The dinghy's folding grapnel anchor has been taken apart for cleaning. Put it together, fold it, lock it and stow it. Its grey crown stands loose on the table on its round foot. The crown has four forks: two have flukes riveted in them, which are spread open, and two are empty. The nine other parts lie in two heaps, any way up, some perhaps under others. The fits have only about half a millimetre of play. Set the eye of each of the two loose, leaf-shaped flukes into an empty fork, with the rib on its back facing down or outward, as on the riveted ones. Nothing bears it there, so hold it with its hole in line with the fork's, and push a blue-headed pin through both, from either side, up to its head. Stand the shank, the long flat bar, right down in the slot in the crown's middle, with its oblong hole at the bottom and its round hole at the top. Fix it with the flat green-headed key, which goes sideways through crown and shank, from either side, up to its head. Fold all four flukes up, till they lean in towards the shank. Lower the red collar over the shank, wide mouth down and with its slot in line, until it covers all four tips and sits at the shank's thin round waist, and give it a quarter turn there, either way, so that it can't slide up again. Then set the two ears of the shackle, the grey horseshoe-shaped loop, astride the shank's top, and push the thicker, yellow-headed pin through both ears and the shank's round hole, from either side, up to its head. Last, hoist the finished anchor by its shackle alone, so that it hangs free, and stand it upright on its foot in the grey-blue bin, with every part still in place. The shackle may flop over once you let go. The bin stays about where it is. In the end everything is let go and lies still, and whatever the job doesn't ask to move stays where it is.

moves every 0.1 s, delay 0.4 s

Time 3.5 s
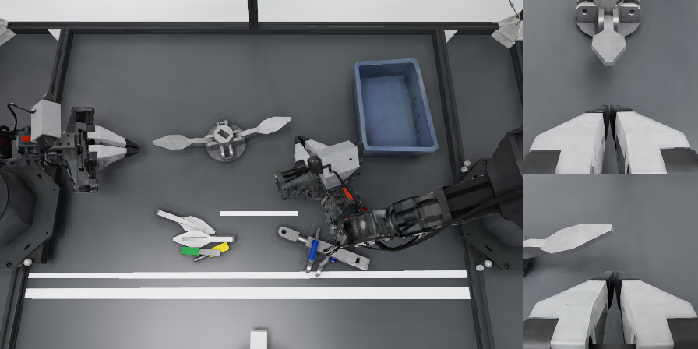C573 R522661317468535588594504533000 L447661310588545516519498402000

R500498498501501500500
R500497498
R498495499
R497493498
R496492498
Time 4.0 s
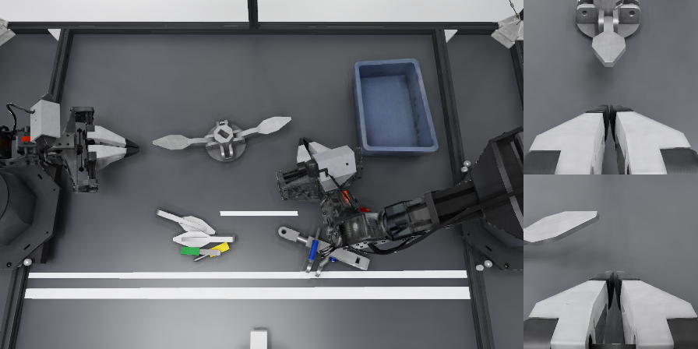C573 R524664318474535590596500528000 L447661310588545516519498402000

R496492498
R497493498
R496492498
R496493498
R497494499
R498494500
R498495499
R500498500
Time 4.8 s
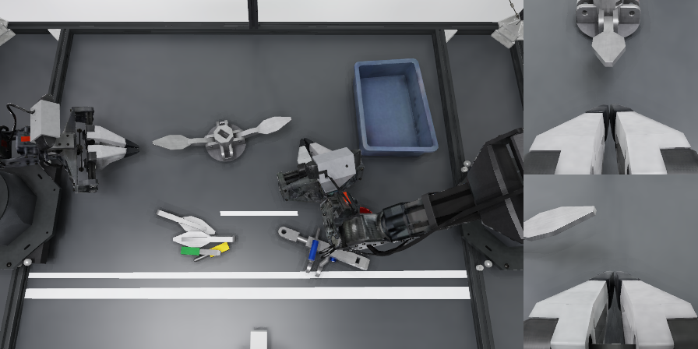C573 R524665318474535590596499528000 L447661310588545516519499402000

hold
hold
hold
R496501509501501499500 L510501504501500501500
R492502518 L520503508502501501500
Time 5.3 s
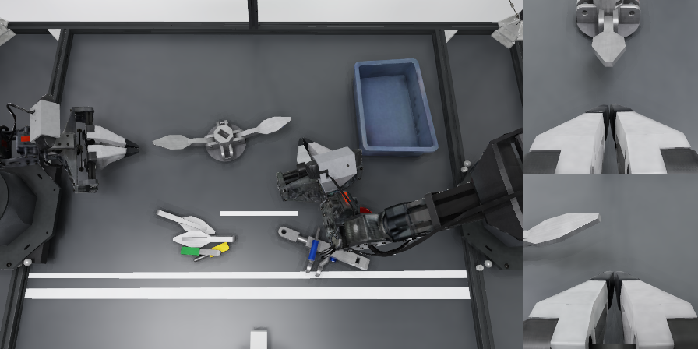C573 R524663318473534590596500529000 L447661310588545516519499402000

R487501526500502499500 L530501507501503501500
R486503531500503499500 L533499507
R487497522500503498500 L527490504500502501500
R488490512 L522481503
R488484503 L518475505
R486477499 L516474504
R483475497 L517474505501500499500
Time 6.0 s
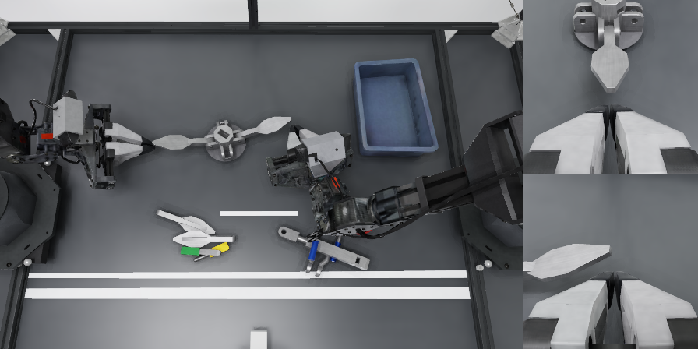C573 R519661325474533591596501527000 L455662312587548515518499402000

R481475496499499501500 L520475506501500500500
R478475495 L524477506
R477477495 L527477506
R475480495 L530478507
R474482495 L532479508
